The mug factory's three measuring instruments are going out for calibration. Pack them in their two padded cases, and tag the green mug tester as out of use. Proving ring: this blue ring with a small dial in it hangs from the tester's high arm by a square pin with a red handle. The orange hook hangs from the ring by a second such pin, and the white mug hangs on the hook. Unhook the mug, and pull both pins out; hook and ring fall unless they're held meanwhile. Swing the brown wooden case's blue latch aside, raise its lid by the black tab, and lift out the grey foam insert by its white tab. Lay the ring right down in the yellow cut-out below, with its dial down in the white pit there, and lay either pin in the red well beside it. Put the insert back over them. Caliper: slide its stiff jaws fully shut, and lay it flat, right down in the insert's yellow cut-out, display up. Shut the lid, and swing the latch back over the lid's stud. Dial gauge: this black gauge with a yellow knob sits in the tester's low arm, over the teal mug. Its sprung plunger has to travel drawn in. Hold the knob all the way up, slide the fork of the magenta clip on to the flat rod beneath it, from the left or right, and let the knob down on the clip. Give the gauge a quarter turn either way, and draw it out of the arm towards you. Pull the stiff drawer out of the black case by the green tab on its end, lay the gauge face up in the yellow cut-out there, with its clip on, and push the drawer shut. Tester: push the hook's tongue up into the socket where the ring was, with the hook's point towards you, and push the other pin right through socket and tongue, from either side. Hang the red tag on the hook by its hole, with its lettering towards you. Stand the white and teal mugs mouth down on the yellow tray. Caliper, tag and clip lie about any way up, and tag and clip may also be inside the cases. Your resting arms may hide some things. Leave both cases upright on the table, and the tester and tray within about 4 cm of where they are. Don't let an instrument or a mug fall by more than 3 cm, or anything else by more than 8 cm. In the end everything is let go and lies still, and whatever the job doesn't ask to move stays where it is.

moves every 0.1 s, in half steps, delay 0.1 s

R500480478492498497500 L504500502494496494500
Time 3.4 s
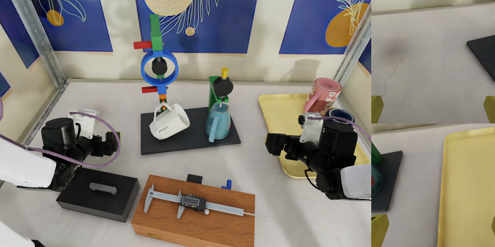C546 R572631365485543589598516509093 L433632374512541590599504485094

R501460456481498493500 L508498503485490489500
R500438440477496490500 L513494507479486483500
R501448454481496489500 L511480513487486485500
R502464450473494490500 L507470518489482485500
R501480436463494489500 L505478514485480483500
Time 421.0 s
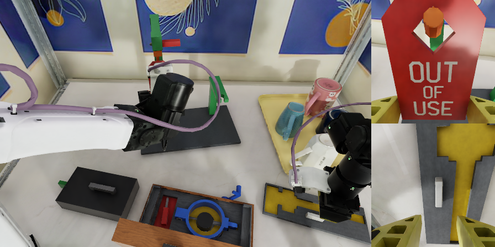C546 R579634310500600499532501595030 L482597378486528595599500514058

L506510500
L506510500
L506510500
L504510500
L504510500
L502510498
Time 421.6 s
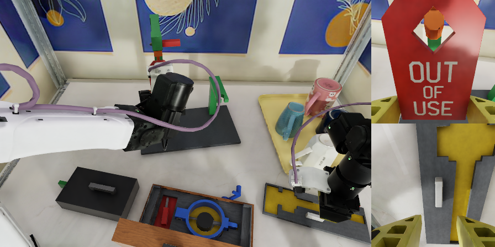C546 R579634310500600499532501595030 L483597378487528595599499513058

L500510498
L498508498
L498508498
L498508498
L498508498
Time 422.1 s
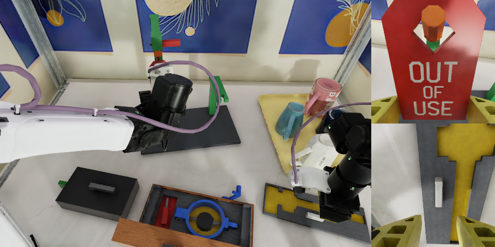C546 R579634310500600499532501595030 L483597378488527595599498513058

L498508498
L498508498
L500508498
L498508498
L498508498
L498508498
L500508498
L500508498
L500508498
L500508498
L500506498
L498506498
R500512504502500500500 L500504498
R501524510504500500500 L500502500500500500490
R501534512 L500502500500500502518
R501538516506500500500 L500502500498500502518
R501540520508500499500 L500500500500500500513
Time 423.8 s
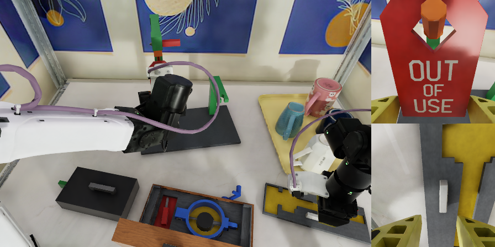C546 R579638308500600498532502595030 L483599378488529595599499512067

R501538520508500499500 L502482504506498496500
R501538516506500500500 L502472506510498493500
R501538512504500500500 L502472506510498493500
R501526514 L501470492508496493500
R501514516 L502468478508496493500
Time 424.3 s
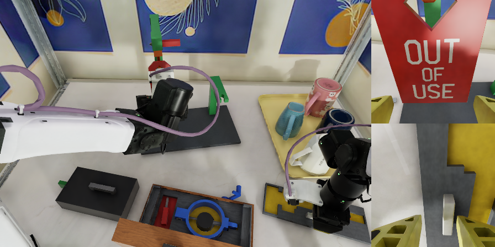C546 R578646307500600496532504595030 L483601377488531594599502511074

R501502520508500499500 L504464468508496493500
R501502516 L501462460508496493500
R501502512 L501462456506496494500
R501502510 L497464460506494494500
R501502508 L494468466506494494500
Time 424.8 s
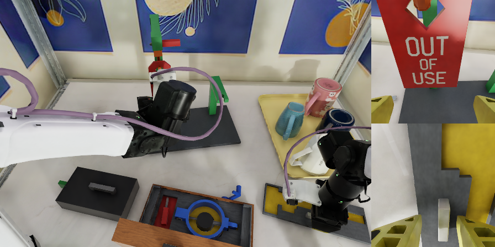C546 R579647309500600498532502595030 L484599374489530595599502511074

R500502504 L494472468506494494500
L494472468506496494500
L494472466506496494500
L494472470504496496500
L492474476504494496500
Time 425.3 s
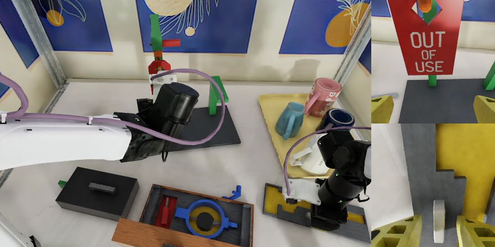C546 R579647310500600500532500595030 L485598370489530595599501511074

L493476480504494496500
L493474484506496494500
L495472484506496494500
L495472486506496494500
L495476488506496494500
